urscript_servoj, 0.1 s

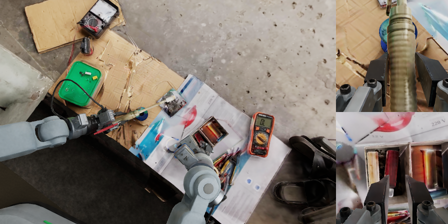R joints -62 71 30 95 -56 -24 -67, 482 -286 163, 43 9 -90, 82 -45 35, 18. L joints 43 -59 36 -71 -35 5 1, 473 15 62, 55 -55 -63, -71 -70 -1, 28. Camera 361 -217 1198, 17 8 -98, 41 -91 0
servoj([-1.0784, 1.2464, 0.5270, 1.6542, -0.9827, -0.4131, -1.1689]) # right
rq_move(210) # right
servoj([0.7485, -1.0303, 0.6345, -1.2349, -0.6185, 0.0849, 0.0141]) # left
rq_move(186) # left

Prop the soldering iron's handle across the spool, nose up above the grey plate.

rq_move(211) # right
servoj([0.7472, -1.0385, 0.6356, -1.2187, -0.6153, 0.0751, 0.0182]) # left
rq_move(204) # left
